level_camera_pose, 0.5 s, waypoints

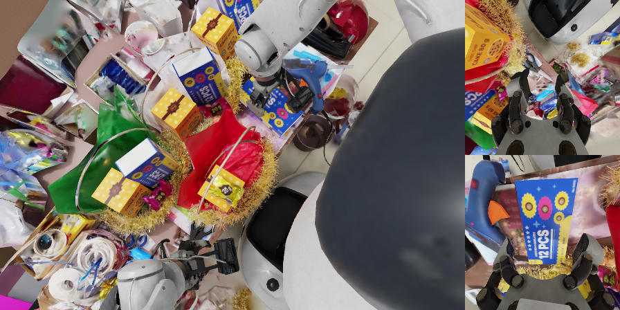R 110 912 301, 21 96 -20, -70 0 -71, 118. L -73 808 -121, 30 95 10, 21 4 -98, 48. Camera 975, 0 99 15, 100 0 0
R528728325521596480430500429118 L482702220530595510521504402048

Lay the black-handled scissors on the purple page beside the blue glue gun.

R528728325521596480430500429119 L475719218530589535572503431048
